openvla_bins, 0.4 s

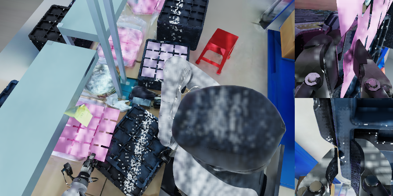R 153 257 1034, 20 32 93, -79 -50 34, 12. L -300 323 969, 13 -55 82, 9 -82 -56, 9. Camera 1146, 0 -45 -89

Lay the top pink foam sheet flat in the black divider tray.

128 128 128 128 128 128 0 169 133 119 141 147 138 0
